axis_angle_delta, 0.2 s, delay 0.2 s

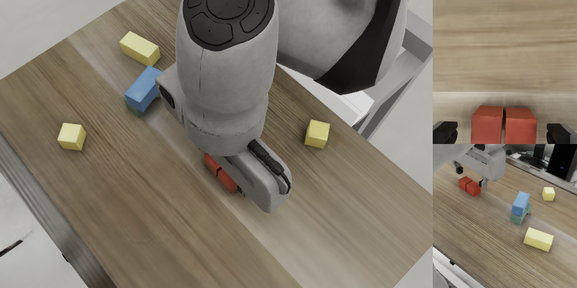R 316 157 45, 2 1 -100, -1 -100 -1, 78. Camera 470 323 558, -29 -34 -90, -75 66 -1

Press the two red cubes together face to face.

position: -0.5 -0.1 0.6; rotation: -0.03 0.31 -0.95 2.2; gripper: 7.8
